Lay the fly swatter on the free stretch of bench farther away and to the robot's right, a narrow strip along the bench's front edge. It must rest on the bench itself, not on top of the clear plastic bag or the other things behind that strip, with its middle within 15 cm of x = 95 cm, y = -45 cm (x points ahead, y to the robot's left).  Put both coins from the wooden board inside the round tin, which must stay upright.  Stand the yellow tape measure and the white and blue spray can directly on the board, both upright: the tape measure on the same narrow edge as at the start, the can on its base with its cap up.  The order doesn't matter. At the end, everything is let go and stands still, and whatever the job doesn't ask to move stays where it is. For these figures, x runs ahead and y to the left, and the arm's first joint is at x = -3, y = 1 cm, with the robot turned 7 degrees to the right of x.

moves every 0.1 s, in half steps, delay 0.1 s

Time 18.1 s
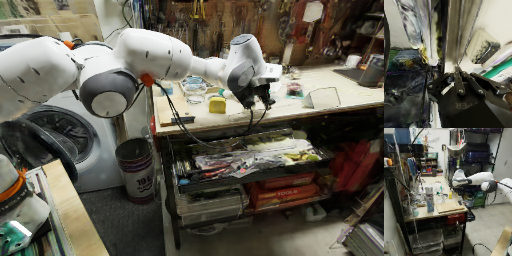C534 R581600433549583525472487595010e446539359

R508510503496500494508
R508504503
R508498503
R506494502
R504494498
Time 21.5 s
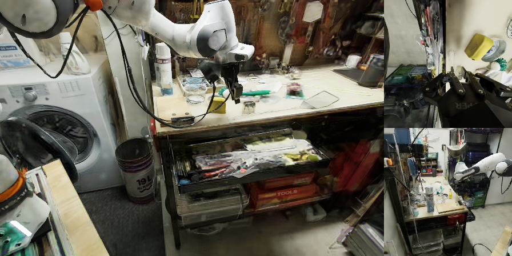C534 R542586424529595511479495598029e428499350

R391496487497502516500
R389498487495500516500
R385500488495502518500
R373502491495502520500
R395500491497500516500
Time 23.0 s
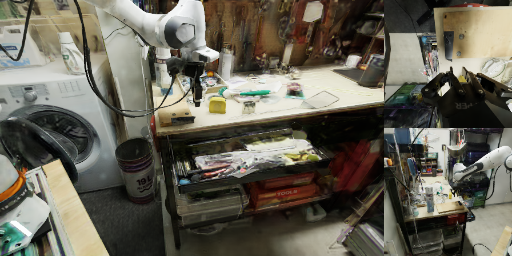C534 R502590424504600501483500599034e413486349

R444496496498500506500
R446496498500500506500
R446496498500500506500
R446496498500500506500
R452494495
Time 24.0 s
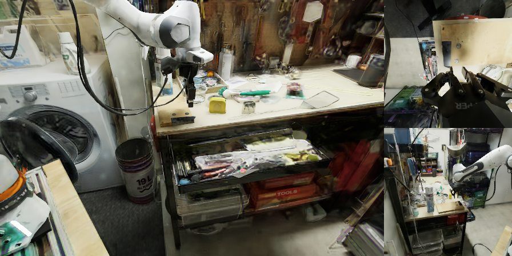C534 R495591425501600500484501599034e410485349

R480494495
R490496495
hold
R504502500
R506504502
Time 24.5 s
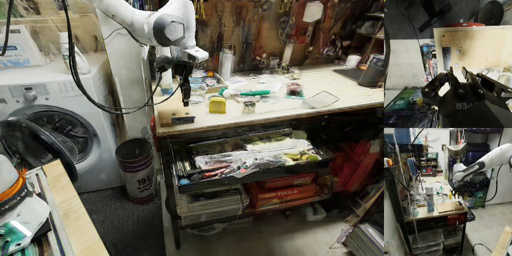C534 R491589424500600499484501599034e407483348

R508504501
R508504503
R508504503
R506504504
R506504506
R505504508
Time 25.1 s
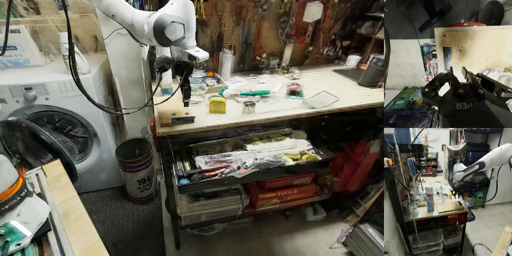C534 R491589423500600499484501599034e407483348

R504504506
R502502506
R502500504
R502498504
R502498504
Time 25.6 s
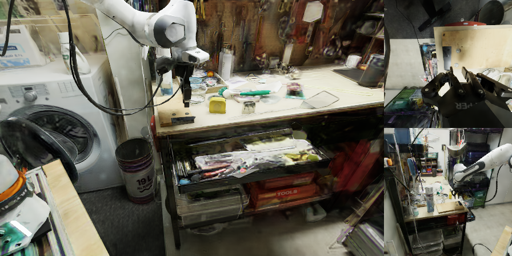C534 R492590424500600500483500599034e407483348

R502498504
R502498504
hold
hold
hold
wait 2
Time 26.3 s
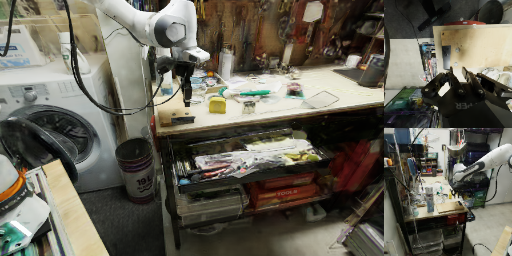C534 R492590424500600500483500599034e408483348

hold
R498520500
R498536500
R498548502
R500552502
R502546502
R502538500
R502532498498500494500
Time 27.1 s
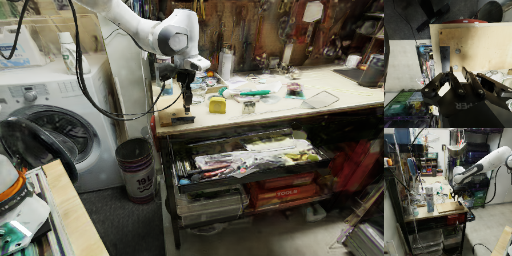C534 R492597425497600501483498599034e411485349

R502526496496500494500
R500524494496500494500
R500524494495502492500
R502522494497502492500
R501518492497502492500
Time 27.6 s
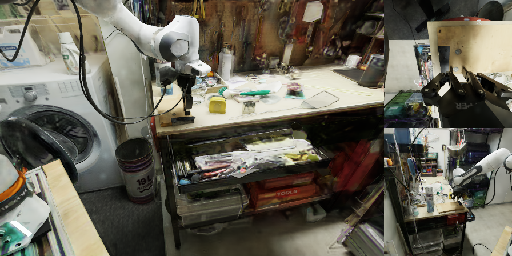C534 R492601426497600501483498598034e413487350

R501514490496502494500
R499512488496502494500
R499512488496502494500
R499512488496502494466
R499512488496502494466
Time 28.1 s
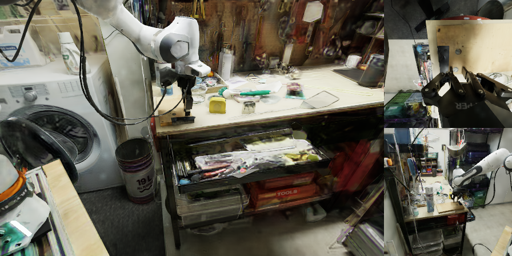C534 R492601426497600502483498598032e414487350

R499512490496502494469
R495512492496502496479
R495512488498502498484
R495512488498502498484
R495514488498500500484
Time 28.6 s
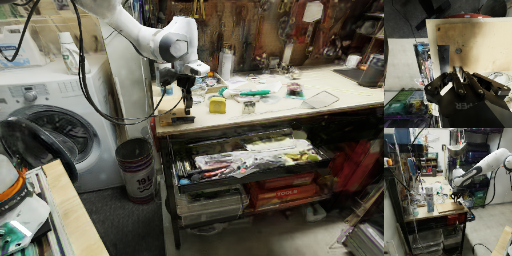C534 R493601426500600500483499599017e413487350

R495514488
R495512488
R495512488
R495512488
R495512488
R495512488
R495512488
R495514488
R495512488
R495512488
R495512488
R495512488
R495512488
R495512488
R495512488
R495512488
R495512488
R497486492
R500460496498498500490
R509442517500490498490
R521424539500482498490
R539408570502470496490
R552402593502460496490
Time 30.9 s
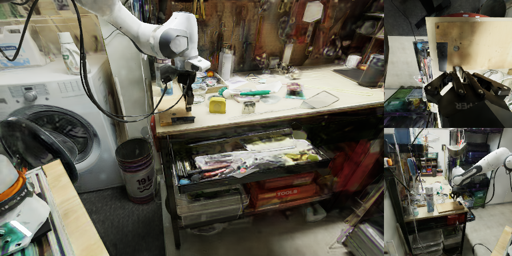C534 R494597429502600501479499598017e413487351

R565420596502458496490
R572444593502460498490
R565470572502468502490
R574490561502468502490
R582500557502468502490
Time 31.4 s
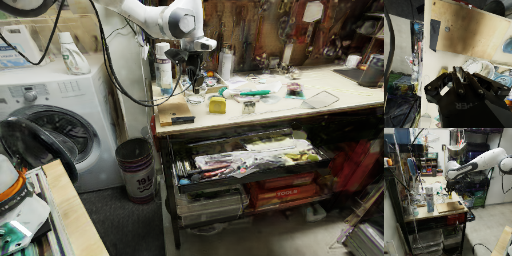C534 R503585444506600503459500591017e417492356

R571500545502472502490
R577508543502472502490
R583516538502472500490
R589518538502470500490
R572514529502478500490
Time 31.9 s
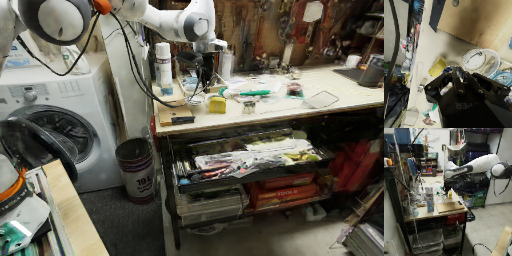C534 R515588451507600506444499583017e426504362

R564518524502482502490
R555520520502484502490
R545514515500486500490
R535516510500490500490
R526518504500494500490
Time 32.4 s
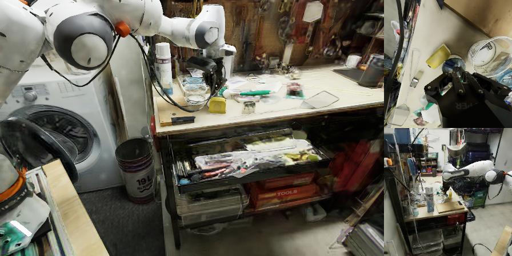C534 R524593455507599508436499577017e432515366

R520516499
R518512497
R518508497
R518508499
R518508501
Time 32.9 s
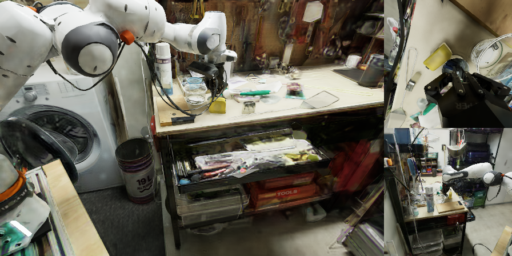C534 R525598455506600507435498576017e434519368

R518508501500496498490
R518504501
R518498501
R518492501
R518490499
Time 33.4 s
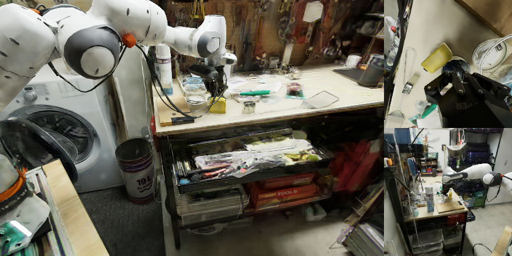C534 R525601456506600507435499576017e434520368

R518488499
R514492497
R508496497
hold
hold
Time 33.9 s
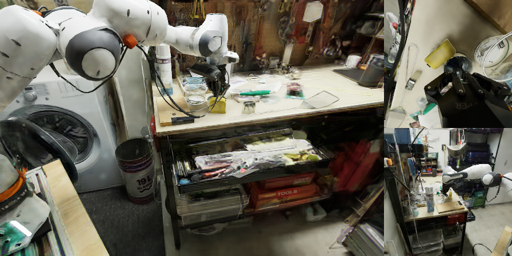C534 R528600456508599508434499575017e435521368

R496500498
R496498498
R496498498
hold
hold
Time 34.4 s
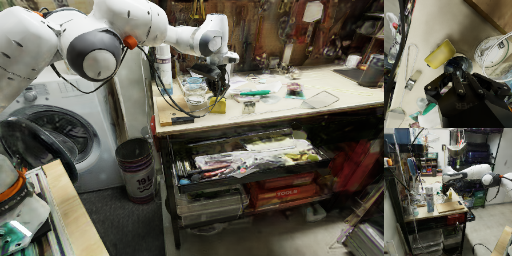C534 R527600455507599507434499575017e435522369

hold
R498500500502500502514
R498500500502500502509
R498500500502500502509
hold
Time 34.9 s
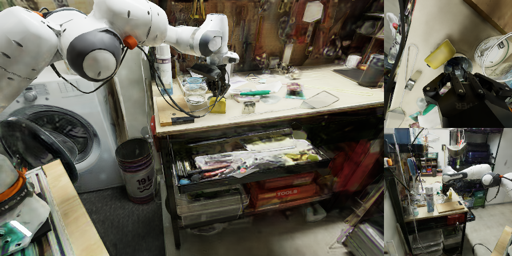C534 R527600455507599507434499575026e435522369

hold
hold
hold
hold
hold
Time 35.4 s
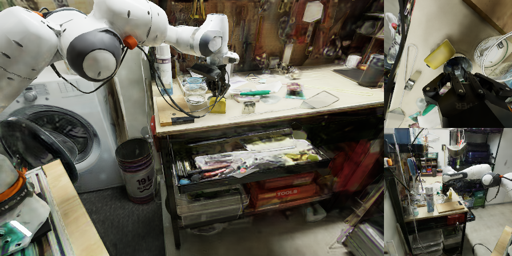C534 R527600456506599508434498575026e435522368

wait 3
R496462498
R492426497
R479406487498500500500
R464398476
R443410464494500502500
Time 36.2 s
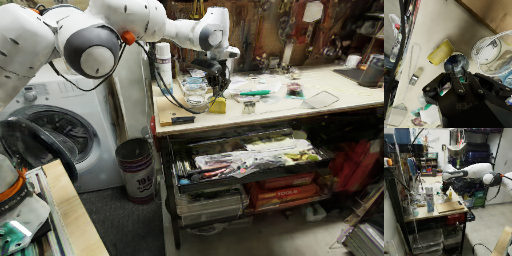C534 R527592455507599509434498575026e434519368

R427428451494500504500
R428452449492500505500
R420472439492500505505
R411486434492502503505
R409496432492502503500
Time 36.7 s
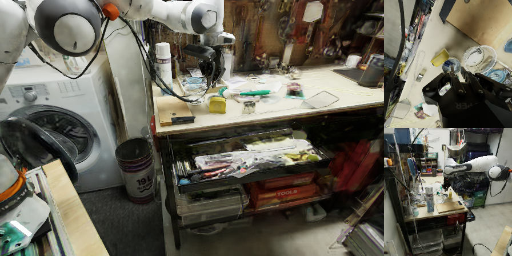C534 R518581451504600507433497574029e428506362

R405502428494502500500
R403508426494502498500
R401512425494504498500
R417510435494504498500
R418512437496504496500
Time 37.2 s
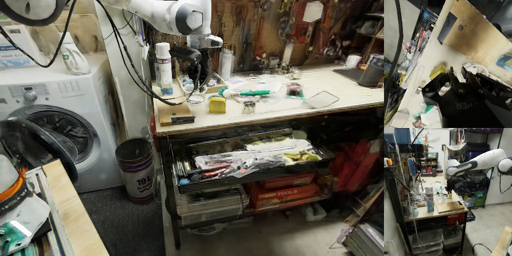C534 R504582441500600504433497574031e419493355

R418514439496504496500
R414518438
R426514445
R432510448498502496500
R443506454
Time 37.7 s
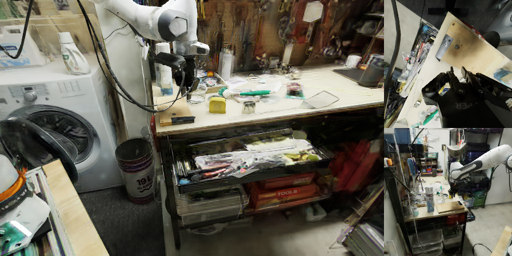C534 R490587433499600501433498574031e410485350

R449504459
R458502465500500496500
R464500470
R470498476
R477496480
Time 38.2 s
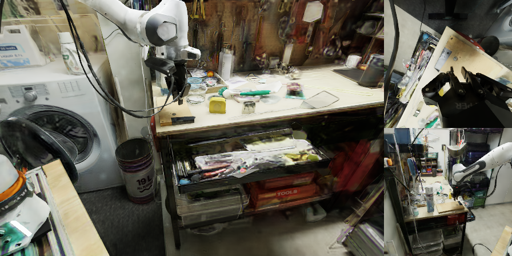C534 R483590427498600500434499575031e403481348

R479496483
R481494483
R481494485500500494500
R485492487
R489490493
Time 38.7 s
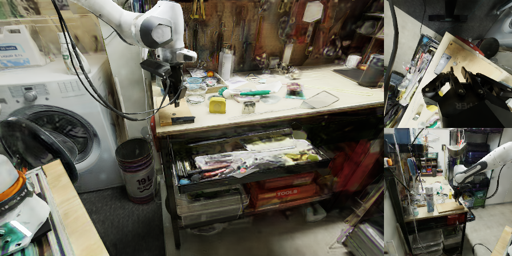C534 R479591424498600499434499575031e401480347

R494490494
R496488496
R498488498
R498488498
R498490498
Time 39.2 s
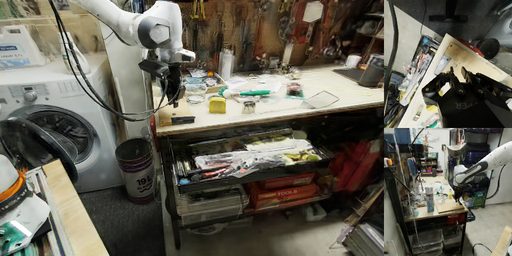C534 R478591424498600499433500575031e399479347

R498492498
R498496498
hold
hold
hold
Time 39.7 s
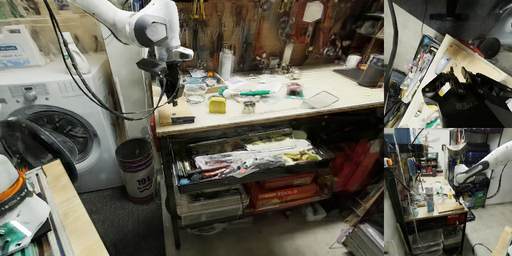C534 R478589423501600499433501574031e397478346

hold
R502502504
R502502504
R502502504
R502502504
R502502504
R502522504
R502540504
R502552504
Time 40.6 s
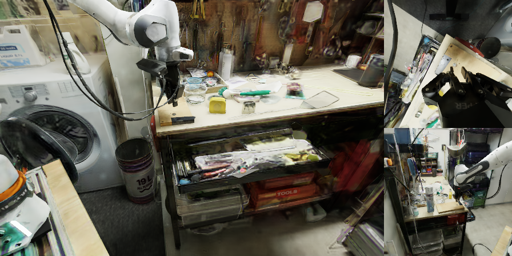C534 R478590423501600500434501575031e398478346

R504556502
R506548500
R506540498
R506532498
R506526496
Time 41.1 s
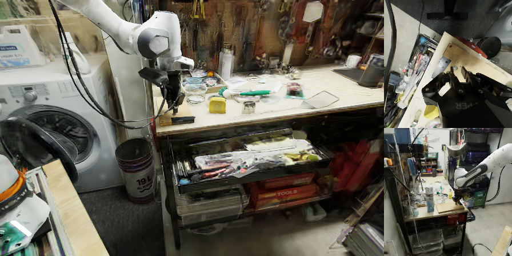C534 R478598424499600501434498575031e402480347

R506524496
R506524496
R506524496
R506520496
R506514496
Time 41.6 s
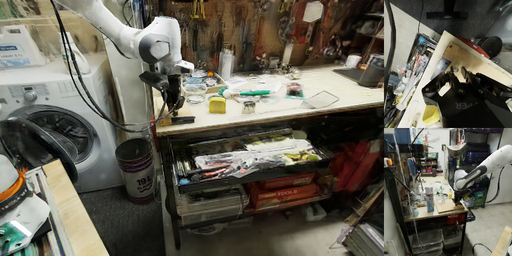C534 R478601424499600501434498575031e403481348

R506510496
R506510496
R506510496498498498469
R506512496498498498469
R506512494498500498473
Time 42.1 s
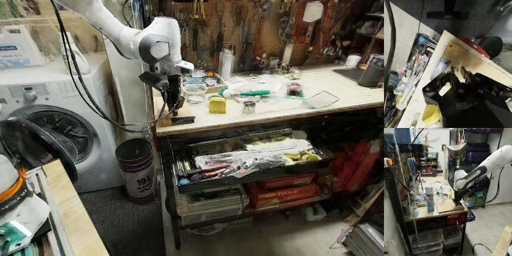C534 R478601425500600501434499575023e403481348

R505512492496500500482
R505512492498500500484
R505512492498500500484
R505512492498500500484
R505512492
R505512492
R505512492
R505512492
R505512492
R505512492
R505512492
R505512492
R505512492
R505512492
R505512492
R505512492
R505512492
R505512492
R505512492
R505512492
R505512492
R510488493
R512462495
R526450504
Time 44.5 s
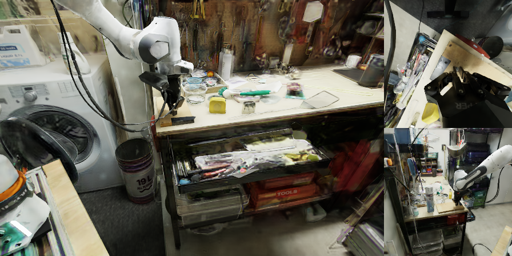C534 R478601425500600501434499575017e403481348

R537440518
R552436533500498500490
R565440544
R576448553502496500490
R557466544
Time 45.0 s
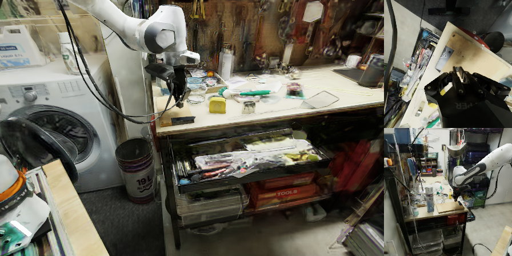C534 R486593428503600502435500576017e405482348

R559472546
R563470548500498504490
R574462555500498502490
R557468544
R561472548
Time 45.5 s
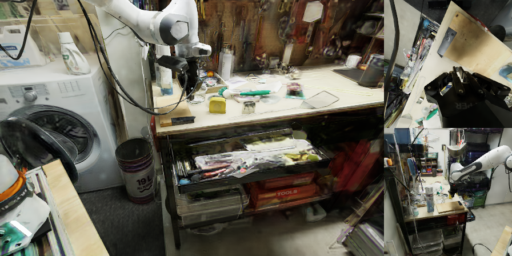C534 R497587435504600504434500575017e412487352

R566474550500498502490
R578472557
R586480562502498502490
R591490566502500502490
R576496557
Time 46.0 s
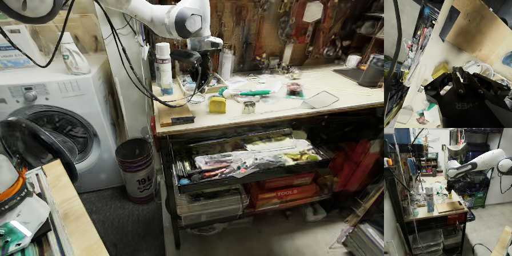C534 R509584443506600505434500575017e420495357

R574514555502498502490
R574526553
R563526544502498502490
R555532538
R546534533502496502490
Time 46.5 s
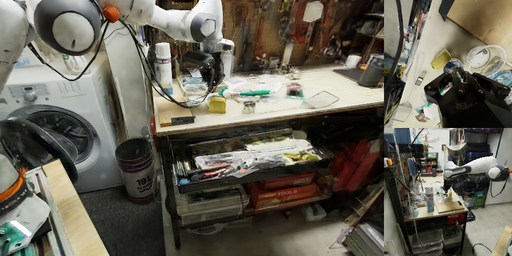C534 R520587451507600507435499576017e429507364

R536526524
R525524516
R517520509
R510516505
R508514501
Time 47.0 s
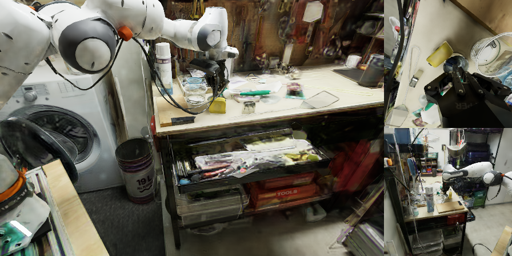C534 R526595455507599508435498576017e433518368

R506512502
R506510502
R506510504
R508510503
R508506503
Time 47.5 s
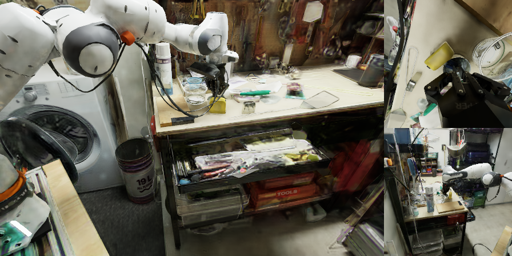C534 R526599455506600508435498576017e434520369

R510500503
R508496503
R508492503
R508492503
R508492503
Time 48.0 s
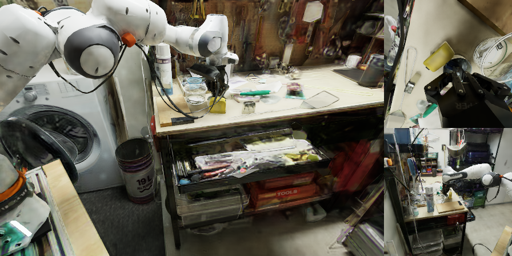C534 R526600455506600508435498576017e434521369

R506494504
R502498502
hold
R496500498
R496500496
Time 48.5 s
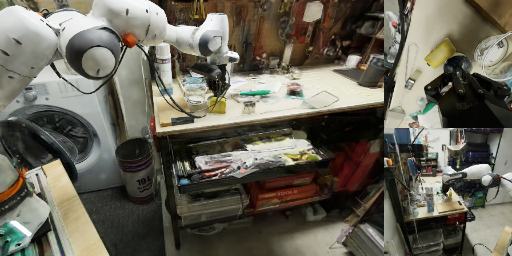C534 R528599456507599508434499575017e434522369

R496498498
R496498498
hold
hold
hold
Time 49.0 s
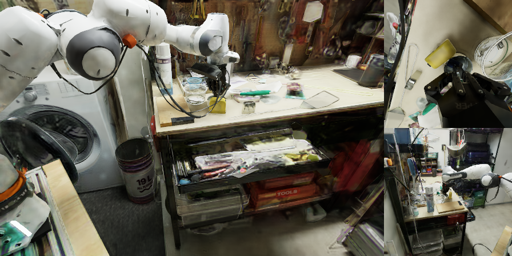C534 R527599455506600507434499575017e434522370

hold
hold
hold
hold
R500500498500500498514
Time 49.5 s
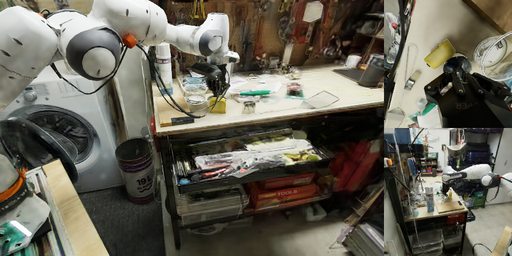C534 R527599456506600508434498575017e434522370

R500500498500500498509
R500500498500500498509
hold
hold
hold
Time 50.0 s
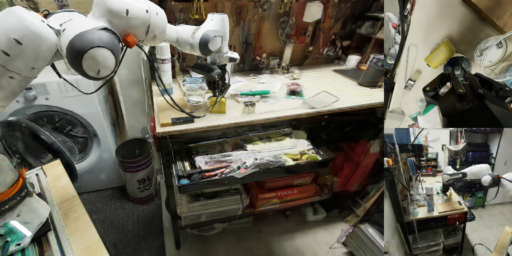C534 R527599456506600508434498575026e434522370

hold
hold
R498496498
R498496498
R500496498
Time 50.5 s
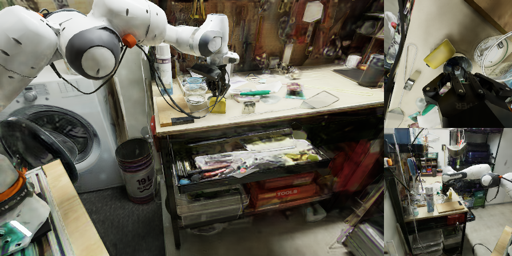C534 R527600456506599508434498575026e434521369

hold
R500456498
R500414498500504502500
R499396490498514502507
R497394484498524506507
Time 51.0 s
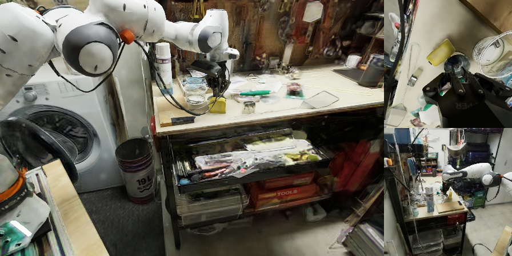C534 R527596456507599508434499575026e433520369

R495426480499536508513
R494460476499546508508
R496488474499550508514
R494502472499552510507
R490506471497552510511
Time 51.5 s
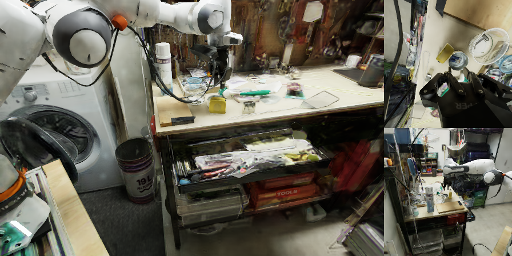C534 R528581450507600506453499588046e431515368

R486506469497554510505
R484502469497554510509
R482500469497554510500
R482500471497550510506
R482500473497544510500
